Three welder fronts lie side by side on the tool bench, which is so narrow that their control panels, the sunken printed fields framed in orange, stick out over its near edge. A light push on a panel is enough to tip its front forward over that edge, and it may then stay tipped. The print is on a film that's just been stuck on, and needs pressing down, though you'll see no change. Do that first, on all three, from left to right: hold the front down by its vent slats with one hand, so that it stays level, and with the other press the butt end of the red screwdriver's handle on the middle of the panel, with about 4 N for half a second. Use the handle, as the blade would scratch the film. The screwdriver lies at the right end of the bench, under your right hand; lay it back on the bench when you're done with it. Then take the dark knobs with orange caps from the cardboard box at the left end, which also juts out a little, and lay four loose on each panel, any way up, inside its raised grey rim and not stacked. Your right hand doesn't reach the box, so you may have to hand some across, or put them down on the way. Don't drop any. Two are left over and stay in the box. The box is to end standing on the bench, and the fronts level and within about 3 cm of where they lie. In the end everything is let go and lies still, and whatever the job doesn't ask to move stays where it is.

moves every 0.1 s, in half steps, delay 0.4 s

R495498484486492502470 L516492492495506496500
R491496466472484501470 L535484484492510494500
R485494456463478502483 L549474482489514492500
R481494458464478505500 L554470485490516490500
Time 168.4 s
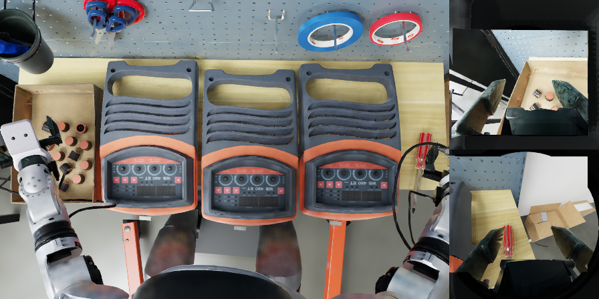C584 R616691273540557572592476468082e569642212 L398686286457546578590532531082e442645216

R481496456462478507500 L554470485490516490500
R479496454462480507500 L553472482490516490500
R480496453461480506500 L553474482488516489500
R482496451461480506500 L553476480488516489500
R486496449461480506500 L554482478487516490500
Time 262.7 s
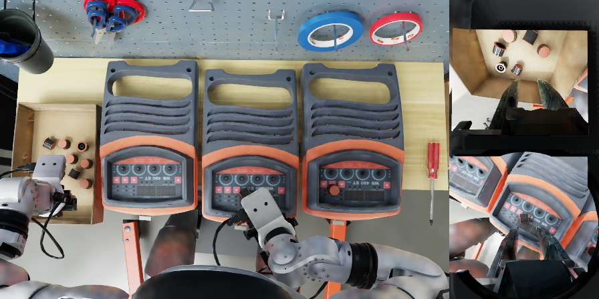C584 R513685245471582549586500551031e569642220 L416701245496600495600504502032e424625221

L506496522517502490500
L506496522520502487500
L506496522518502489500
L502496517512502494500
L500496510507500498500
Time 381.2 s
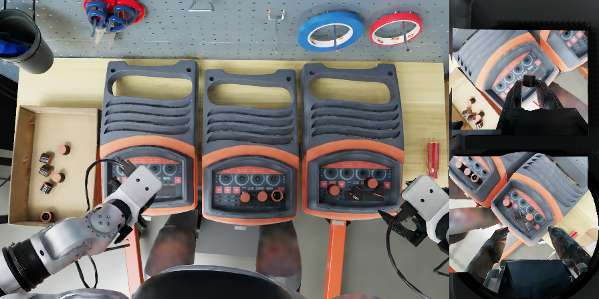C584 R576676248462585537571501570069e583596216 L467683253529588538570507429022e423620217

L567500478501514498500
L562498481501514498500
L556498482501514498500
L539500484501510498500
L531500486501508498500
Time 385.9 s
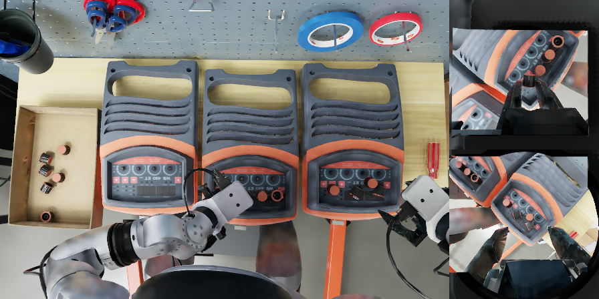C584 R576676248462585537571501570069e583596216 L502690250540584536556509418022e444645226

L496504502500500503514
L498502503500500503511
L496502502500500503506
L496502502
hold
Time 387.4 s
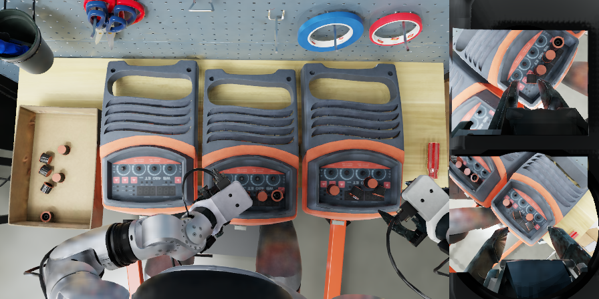C584 R576676248462585537571501570069e583596216 L501688250539584537556510418032e443645225

L435494506494474498500
L437492510497474498500
L432494511497472498500
L436496512496474499500
L436494515497474498500
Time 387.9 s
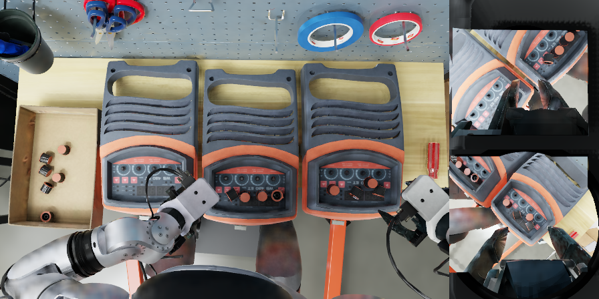C584 R576676248462585537571501570069e583596216 L484685250531587539566509426032e432636221

L426496515496472499500
L428498513496474502500
L430496517497472500500
L422498517496470502500
L425498516496472502500
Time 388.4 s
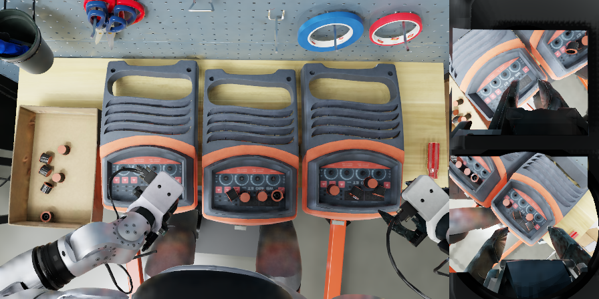C584 R576676248462585537571501570069e583596216 L468685251523589539579506439032e425626215

L426498519499472502500
L420498517498472503500
L424498515498474503500
L421496518498472503500
L417496518498470503500
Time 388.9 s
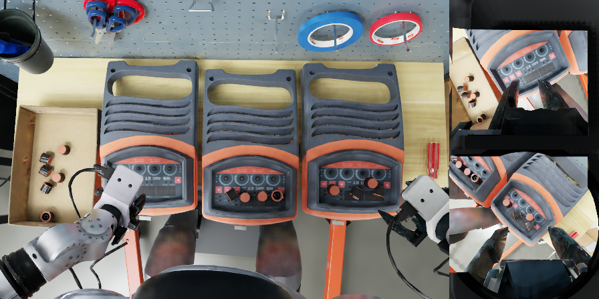C584 R576676248462585537571501570069e583596216 L455685252516591539589505454032e421616213

L421496518498472503500
L420496517498472503500
L412496517496472505500
L416496515496474505500
L416496515496472505500
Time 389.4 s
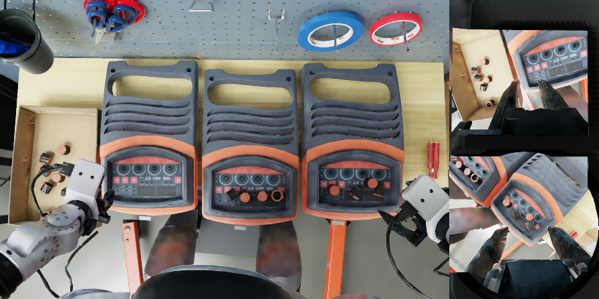C584 R576676248462585537571501570069e583596216 L439685252507593537596504472032e420608213

L410496513495470506500
L414496511495472506500
L416506512495470506500
L418518509492468507500
L433520500492474507500
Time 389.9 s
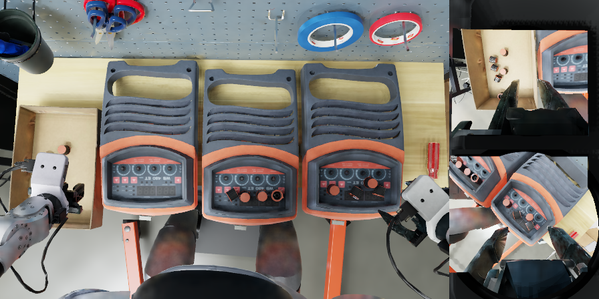C584 R576676248462585537571501570069e583596216 L422685254498594533600505493032e420607214

L451532486490478507500
L466536489492482507500
L471536496494484505500
L470520490494490508500
L473516490494492508500
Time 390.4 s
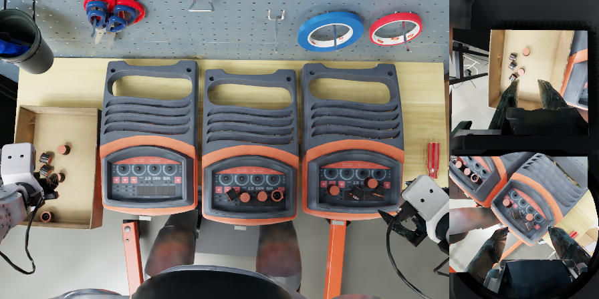C584 R576676248462585537571501570069e583596216 L411689257491595529599505512032e420612216

L478514496497492508500
L478516499498490506500
L478514496497492508500
L478512496497492508500
L480512497498492506500
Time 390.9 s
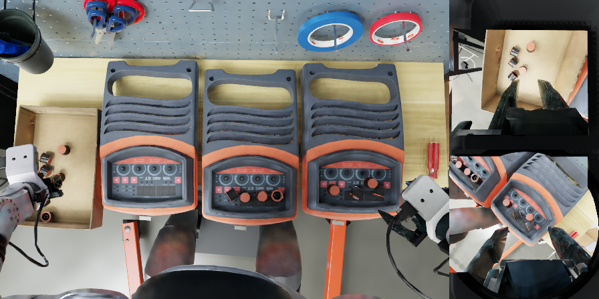C584 R576676248462585537571501570069e583596216 L410695257490596527598505518032e421618217

L478510496498492506500
L478506496498494506500
L480500497498496506500
L482496497
L484496498
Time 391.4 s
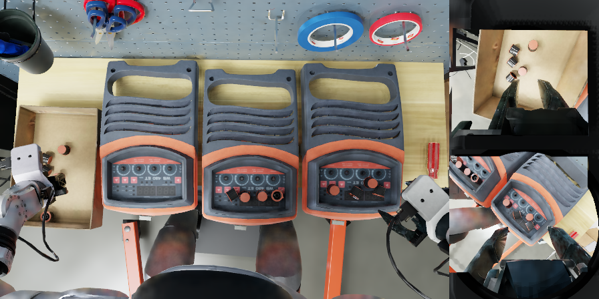C584 R576676248462585537571501570069e583596216 L410699257488596525597506523032e423622218

L484494498
L482494497
L484494498
L483494500
L483494500
L483494500
L483494500
L483494500
L486494499
L487494500
L487494500
L484494501
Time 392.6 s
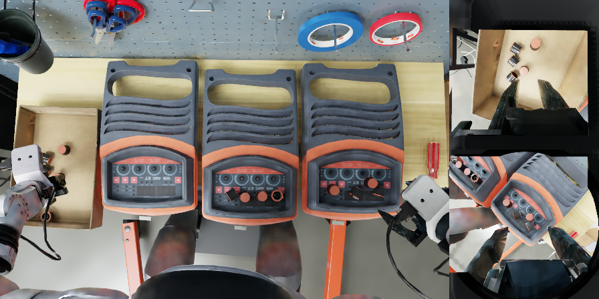C584 R576676248462585537571501570069e583596216 L409700256487596524597507524032e423624218

L486494499
L487494500
L487494500
L484494501
L486494502
L486494502
L487494500
L487494500
L487494500
L486494499
L478514506
L473532512
L471540508
L474538495
L478530493
L482524497
L485518496
L487514498
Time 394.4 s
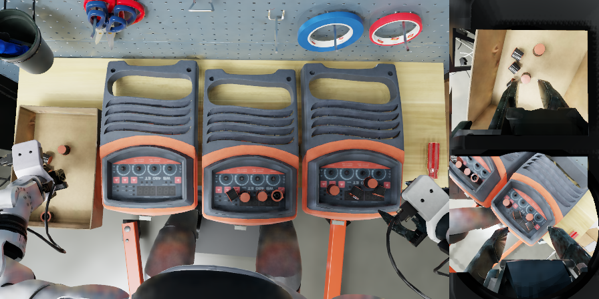C584 R576676248462585537571501570069e583596216 L406706259486596524597507525032e426628223

L490508497
L491502496
L494500495499500502495
L495500496499502502495
L495500496499500502493
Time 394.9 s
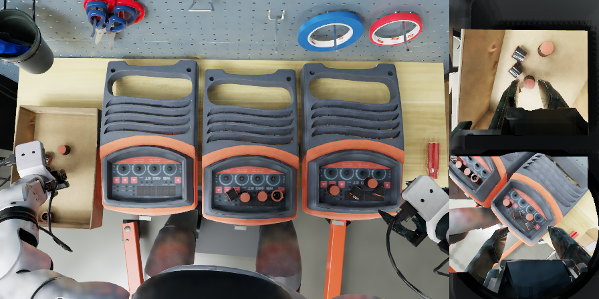C584 R576676248462585537571501570069e583596216 L405710259485596524596508525032e429632226

L495500496499500502493
L495500496499500502493
L495500496499500502493
L495500496499500502493
L495500496499500502493
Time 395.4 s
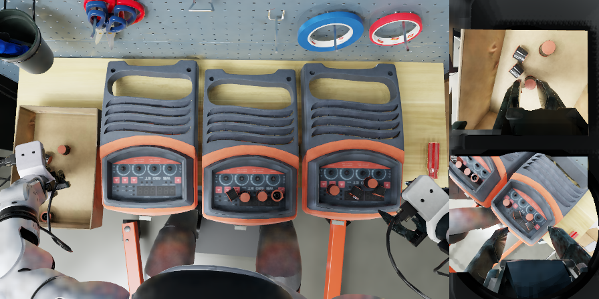C584 R576676248462585537571501570069e583596216 L405710259485596524597509525025e430632226

L495500496499500502495
L495500496500500500495
L496490499500500500506
L496480502
L501464506
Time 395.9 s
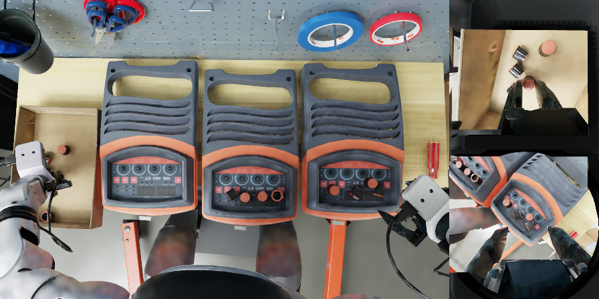C584 R576676248462585537571501570069e583596216 L405710259485596524597509525020e429632226

L503454512
L506442512504506498500
L508434509507510498500
L510428510508514496500
L515426516509516494500
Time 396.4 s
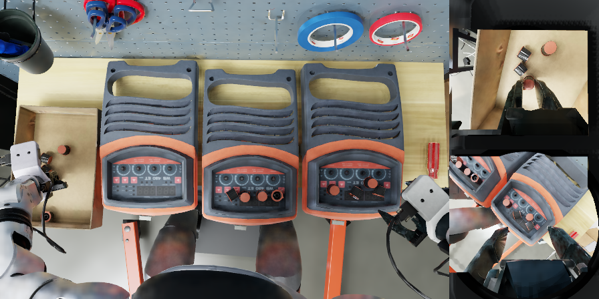C584 R576676248462585537571501570069e583596216 L403705259484596523597510523020e427628224

L522428517512518494500
L532430514512520494500
L559448514515524494500
L581464516518526493500
L579476514518522493500
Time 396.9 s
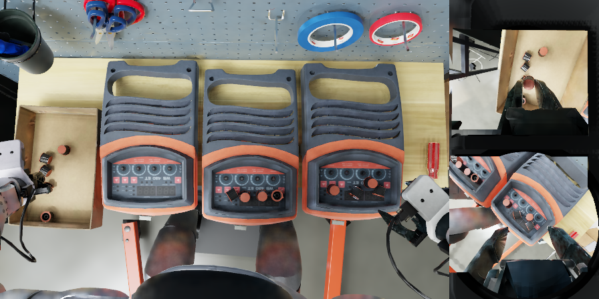C584 R576676248462585537571501570069e583596216 L402692258486596525598511515020e421617219

L579480514519522494500e498490479
L582484511518522496500e500500477
L574486511516522499500
L575488506513524500500
L580492497511524498500
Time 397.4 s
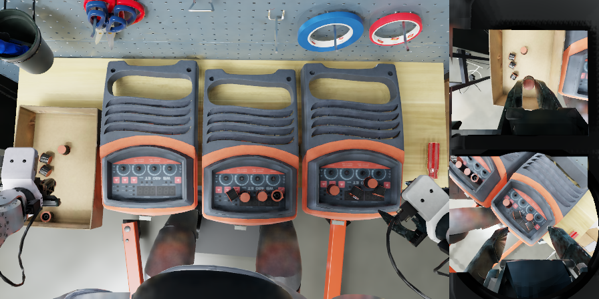C584 R576676248462585537571501570069e583596216 L414684256494594533600507498020e420605215

L575494494510520497500
L577496488510522497500
L581496488510522497500
L576496489510522497500
L576496485508522499500
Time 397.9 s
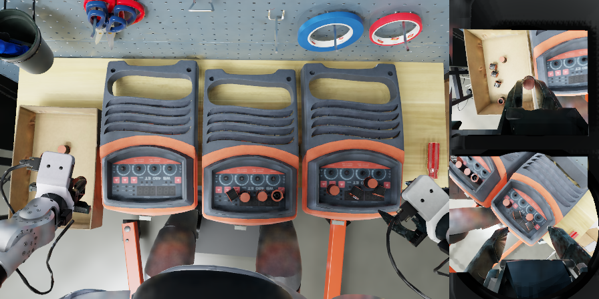C584 R576676248462585537571501570069e583596216 L430682256501591541598507482020e420606212

L580498480506524499500
L578498483507522498500
L572498481506522499500
L566500479504520498500
L562498481504518498500
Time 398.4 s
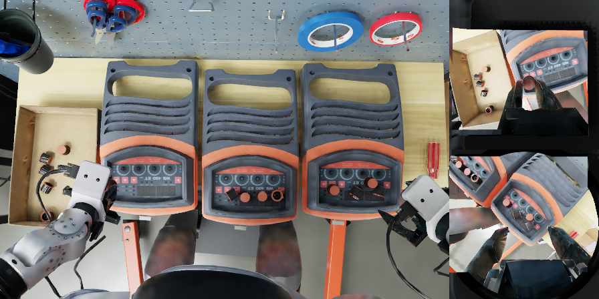C584 R576676248462585537571501570069e583596216 L446682255509588547594508468020e420611210

L545498484501512498500
L538498486501510498500
L534498488501508498500
L536498489501508498500
L530496490501508498500
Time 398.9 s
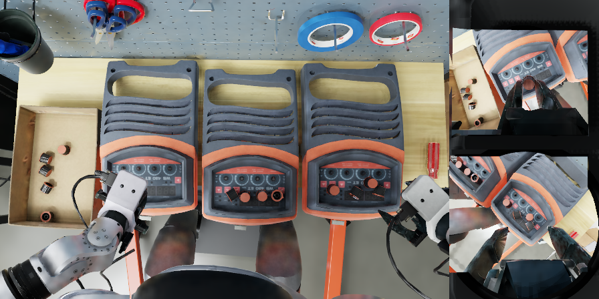C584 R576676248462585537571501570069e583596216 L460682252516585550589509455020e422619209

L527496490501506498500
L524496491501506498500
L526496492502506497500
L524496491500506497500
L519496494
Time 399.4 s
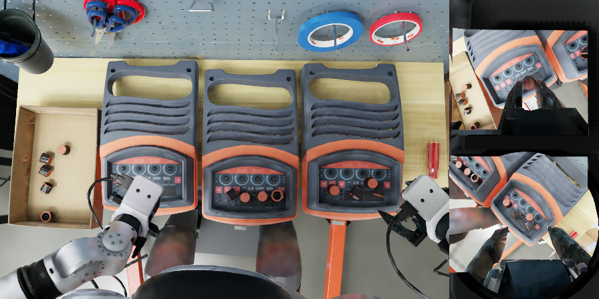C584 R576676248462585537571501570069e583596216 L465682251518585550587510451020e423623210

L515496494
L510496493
L511496496
L511496496
L511496496
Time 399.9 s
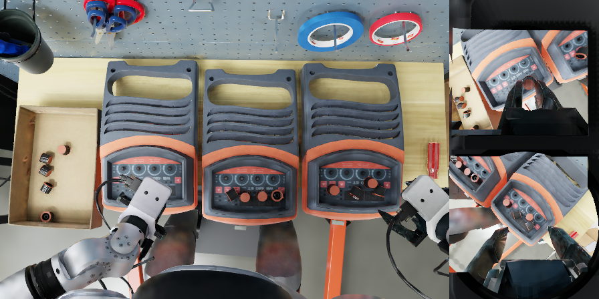C584 R576676248462585537571501570069e583596216 L468682251519584550585511449020e425625210

L509496494
L509496494
L509496494
L509496494
L509496494
L509496494
L507498498
L505498496
L505498496
L502500497
L502500497
